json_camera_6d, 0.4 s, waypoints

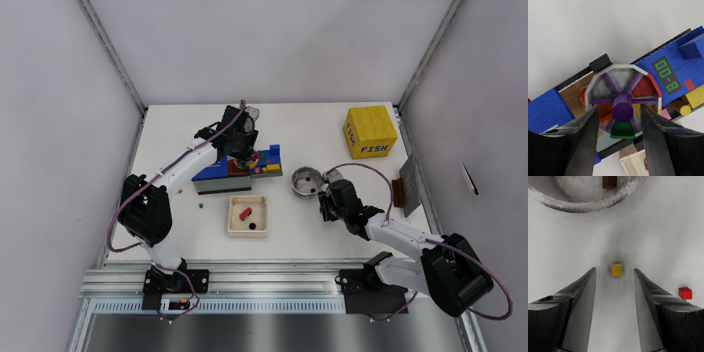R 216 110 1001, -22 -19 96, 95 -28 16, 36. L -65 -81 975, 27 -12 95, 91 34 -22, 39. Camera 966, -2 -51 -86
{"right": {"position": [0.216, 0.110, 1.001], "rotation": [-0.237, -0.941, -0.242, 0.947, -0.280, 0.158], "gripper": 0.036}, "left": {"position": [-0.065, -0.081, 0.975], "rotation": [0.297, -0.932, -0.206, 0.915, 0.339, -0.219], "gripper": 0.039}}

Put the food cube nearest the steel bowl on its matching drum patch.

{"right": {"position": [0.219, 0.121, 1.021], "rotation": [-0.213, -0.949, -0.233, 0.959, -0.248, 0.137], "gripper": 0.036}, "left": {"position": [-0.063, -0.087, 0.968], "rotation": [0.291, -0.932, -0.216, 0.913, 0.338, -0.230], "gripper": 0.040}}
